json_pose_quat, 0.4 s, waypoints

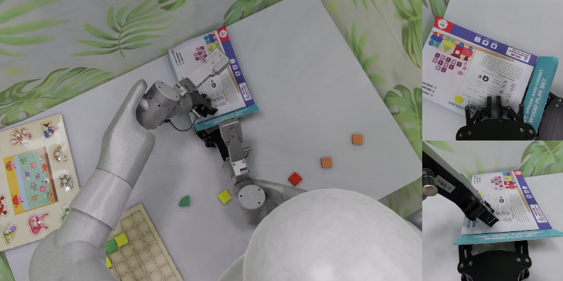R 423 -68 27, 93 -10 -36, -11 -99 0, 70. L 476 -65 51, 17 -49 -85, -95 -32 -1, 9. Camera 120 92 1124, 23 -11 -97, -44 -90 0
{"right": {"position": [0.423, -0.068, 0.027], "rotation": [0.031, 0.824, -0.046, 0.564], "gripper": 0.070}, "left": {"position": [0.476, -0.065, 0.051], "rotation": [0.155, 0.781, -0.564, 0.221], "gripper": 0.009}}

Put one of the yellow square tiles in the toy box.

{"right": {"position": [0.362, -0.065, 0.036], "rotation": [-0.007, 0.839, 0.007, 0.544], "gripper": 0.071}, "left": {"position": [0.472, -0.060, 0.041], "rotation": [0.151, 0.786, -0.562, 0.210], "gripper": 0.010}}
